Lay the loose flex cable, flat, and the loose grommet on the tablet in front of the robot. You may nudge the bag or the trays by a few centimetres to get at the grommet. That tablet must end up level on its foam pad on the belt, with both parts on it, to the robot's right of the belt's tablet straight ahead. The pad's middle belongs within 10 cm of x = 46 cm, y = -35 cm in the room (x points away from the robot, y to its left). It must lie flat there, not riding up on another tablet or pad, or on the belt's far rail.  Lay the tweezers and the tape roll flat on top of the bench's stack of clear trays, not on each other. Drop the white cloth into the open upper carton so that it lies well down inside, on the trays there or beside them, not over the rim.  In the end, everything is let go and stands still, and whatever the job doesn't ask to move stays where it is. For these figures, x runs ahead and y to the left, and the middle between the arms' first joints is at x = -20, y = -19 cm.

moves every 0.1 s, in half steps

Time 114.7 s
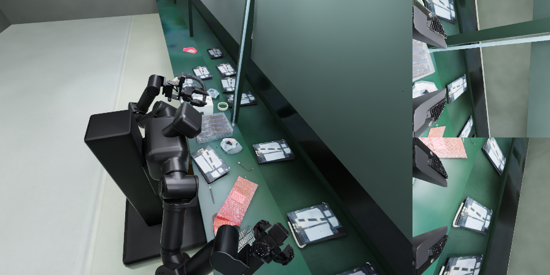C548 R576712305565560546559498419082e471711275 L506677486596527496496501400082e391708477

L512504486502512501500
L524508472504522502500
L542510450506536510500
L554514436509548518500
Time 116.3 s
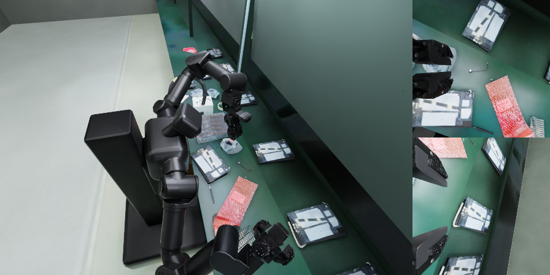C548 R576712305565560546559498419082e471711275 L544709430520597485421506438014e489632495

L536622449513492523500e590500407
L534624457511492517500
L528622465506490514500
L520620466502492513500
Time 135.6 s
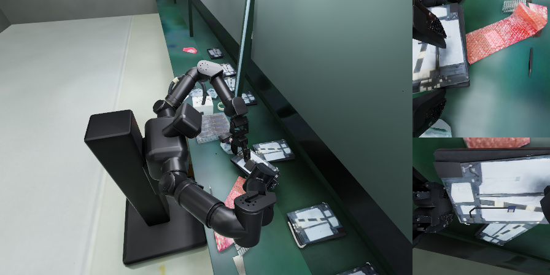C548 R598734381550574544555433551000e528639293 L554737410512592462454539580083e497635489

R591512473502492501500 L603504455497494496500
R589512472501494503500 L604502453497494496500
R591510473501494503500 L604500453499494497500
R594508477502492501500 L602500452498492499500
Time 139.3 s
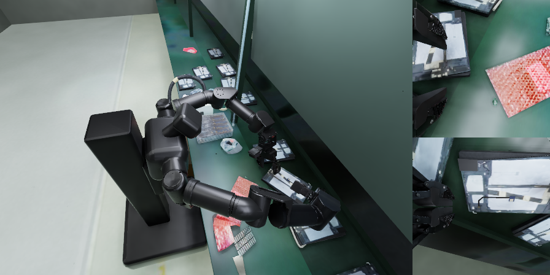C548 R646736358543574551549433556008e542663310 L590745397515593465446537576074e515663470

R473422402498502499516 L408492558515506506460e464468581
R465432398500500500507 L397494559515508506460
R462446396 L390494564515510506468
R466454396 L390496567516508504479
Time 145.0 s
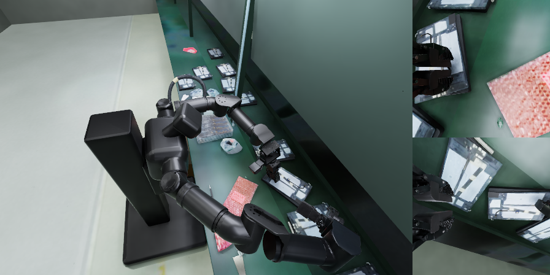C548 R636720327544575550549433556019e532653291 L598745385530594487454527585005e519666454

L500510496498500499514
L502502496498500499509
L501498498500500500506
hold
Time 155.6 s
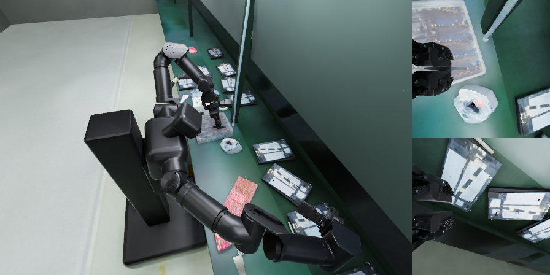C548 R636720327544575550549433556019e532653291 L523734483530595499497500400007e447614500

L496520500
L497512501502500501520
L497506501501500503520
L498502499499500502516
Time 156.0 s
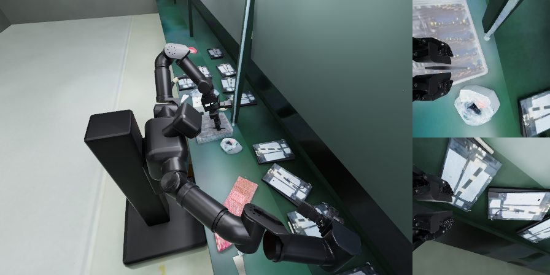C548 R636720327544575550549433556019e532653291 L522736483530595499497500400021e448615501

L499500502500500500507
hold
hold
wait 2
L495482504
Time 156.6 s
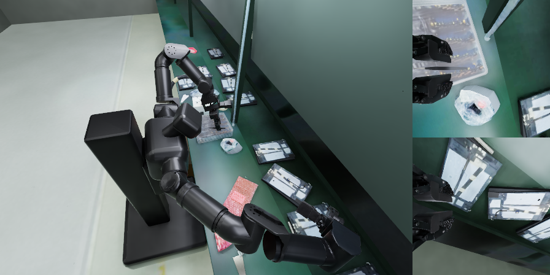C548 R636720327544575550549433556019e532653291 L522736483530595499497499400025e447614500

L490462511
L492442545499500497500
L496432577499500493500
L503424606500498491500
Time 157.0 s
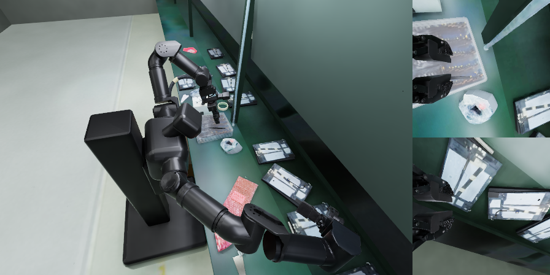C548 R636720327544575550549433556019e532653291 L520725493532595496496497400025e438612498

L503422615497500492500
L509422620498498495500
L510424618497496496500
L517440622499500502500
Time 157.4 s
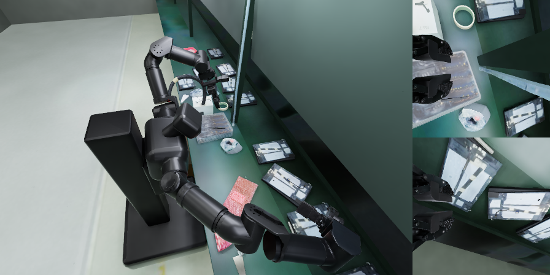C548 R636720327544575550549433556019e532653291 L522709516534594493495495400025e434612497

L522454627501502507500
L525502620503510515500
L527544616507518522500
L521586597507520526500
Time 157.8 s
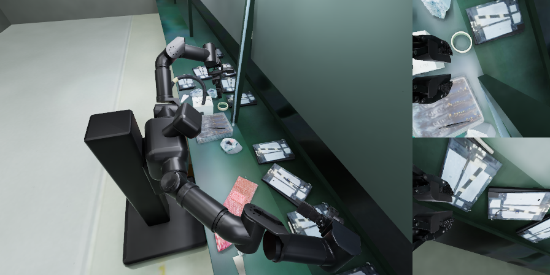C548 R636720327544575550549433556019e532653291 L527711540523597493485497401025e451617501

L518606586509522525500
L512616563508520523500
L511616549509516518500
L507590526503510511500
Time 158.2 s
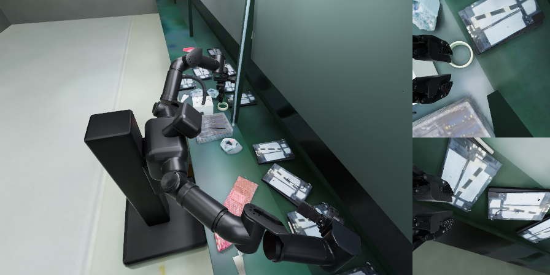C548 R636720327544575550549433556019e532653291 L530732553509600497473500404025e469628505

L503568511501504507500
L503532506
L502510501
L504498502
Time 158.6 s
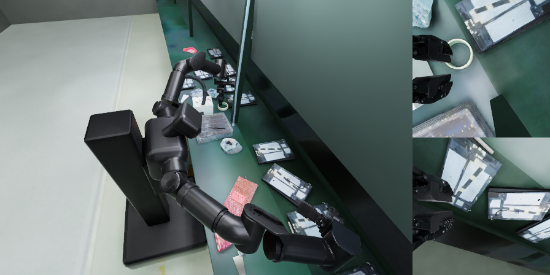C548 R636720327544575550549433556019e532653291 L530738554507600497472499404025e473632506

L504498500
L504498500
hold
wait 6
L498520499
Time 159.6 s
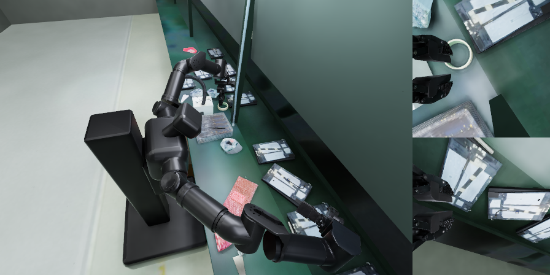C548 R636720327544575550549433556019e532653291 L530738554507600498472500404025e473633506

L498540499500502500500
L495546497
L496542498
L501532498
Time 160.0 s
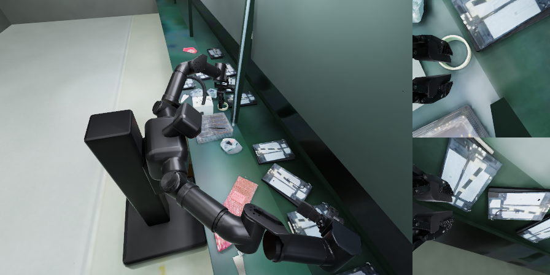C548 R636720327544575550549433556019e532653291 L530746554507600498471500404025e475636507

L499526497
L500522500
L500522500
L500522500
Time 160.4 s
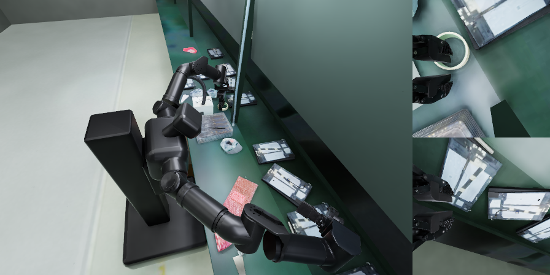C548 R636720327544575550549433556019e532653291 L531751554507600498471500404025e476639508

L499520497
L498512499
L500506500
L500504500500500500474
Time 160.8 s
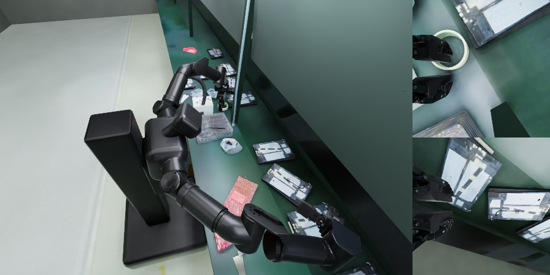C548 R636720327544575550549433556019e532653291 L531753554507600498471500404022e476640508

L498502499500500500474
L498502499500500500483
L499502497500500500494
L499502497500500500494
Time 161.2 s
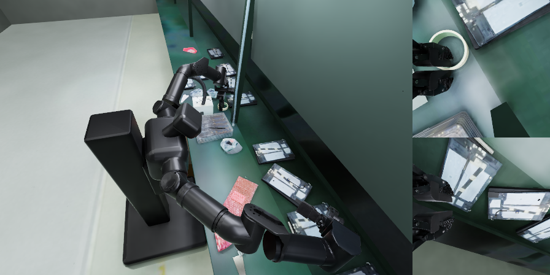C548 R636720327544575550549433556019e532653291 L531753554507600498471500404007e476640508

L499502497500500500494
L496478498
L495454497
L497412494498508495494
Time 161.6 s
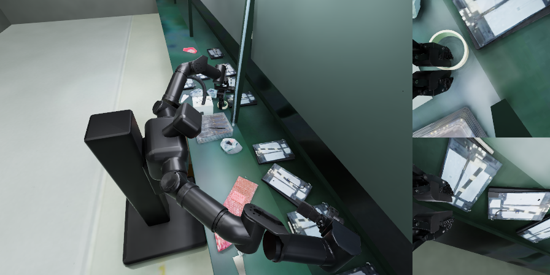C548 R636720327544575550549433556019e532653291 L530747553507600497470500405007e473636507

L494388486497514489494
L494372477494520481494
L489372465493526478494
L486376450492530476494
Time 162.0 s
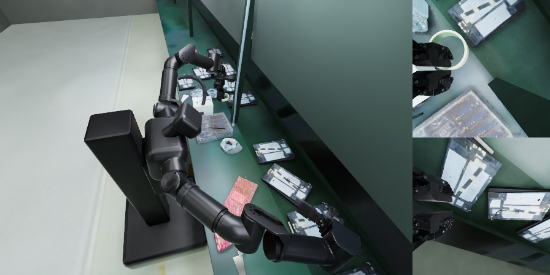C548 R636720327544575550549433556019e532653291 L528722547518598491454500411007e457623505

L483382437492532477494
L474416416497530485494
L468444402502530492494
L461494389507524504494
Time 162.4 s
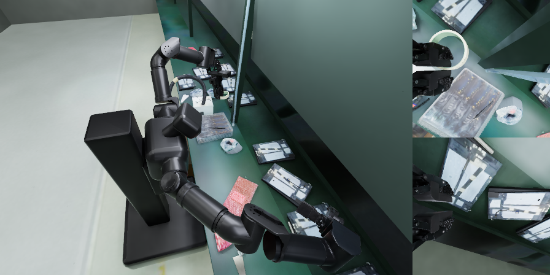C548 R636720327544575550549433556019e532653291 L523708529523596486436504423007e441613499

L458534390514518512494
L453568392512516520494
L457580401509514521494
L464588422506510519494
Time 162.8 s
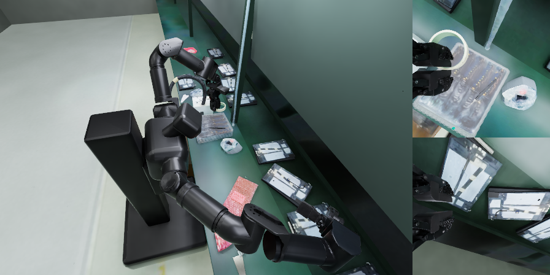C548 R636720327544575550549433556019e532653291 L516721509511599493429503430007e443607493

L470588437505508516494
L479566462503506511494
L486546479499504506494
L496530495
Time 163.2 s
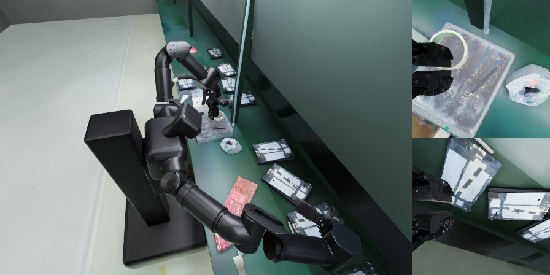C548 R636720327544575550549433556019e532653291 L512733503505600495427500432007e450609494

L496524495
L497512496500500500514
L500504496500500500514
L498502495499500502512
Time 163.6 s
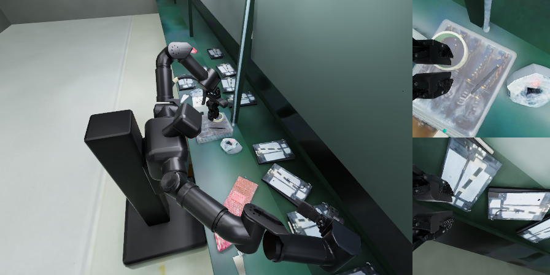C548 R636720327544575550549433556019e532653291 L512735503505600495427500432016e452610495

L497502496499500502505
hold
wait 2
L499482502
L498462504
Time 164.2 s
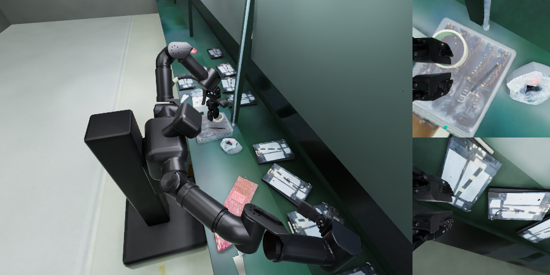C548 R636720327544575550549433556019e532653291 L512733502504600494427499432019e451609495

L511452522503506495500
L523452537506510492500
L542450565509516487500
L556448586511522483500
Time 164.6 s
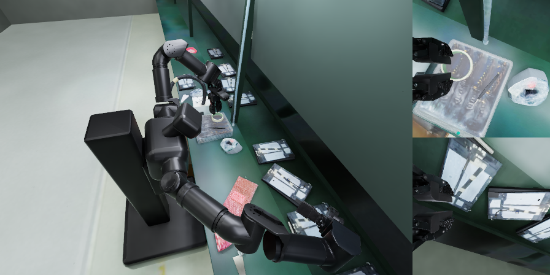C548 R636720327544575550549433556019e532653291 L518723512510600498420507440019e447608494

L560452601509524482533
L555456606508524484533
L541460614505520487525
L532466619504518488510
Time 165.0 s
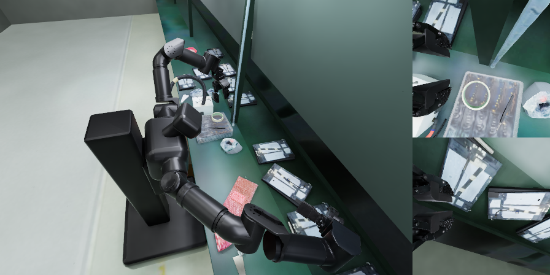C548 R636720327544575550549433556019e532653291 L529713534521598501412519456050e445614500

L511476625504514493500
L495480626502512496500
L469490624502508501500
L453498620503506504500
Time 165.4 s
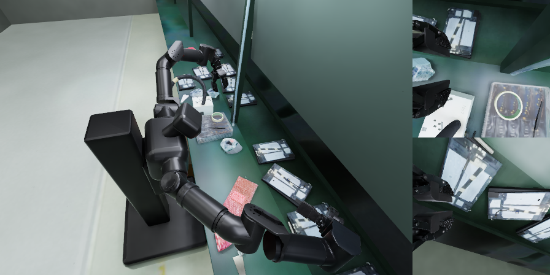C548 R636720327544575550549433556019e532653291 L526709560522598501409521464051e446626509

L433508610505504507500
L422514601508502506500
L410520590510504507500
L399526585511504510500
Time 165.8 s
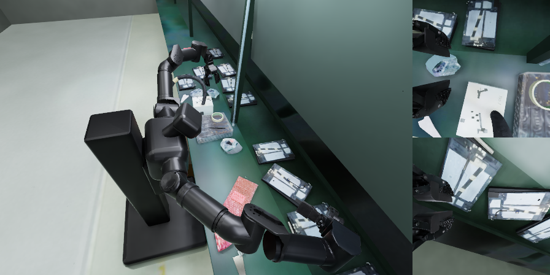C548 R636720327544575550549433556019e532653291 L510711580517598506407518469051e446635514

L394532573511508510500
L389536566511510510500
L385540555512514511500
L385542548513518509500
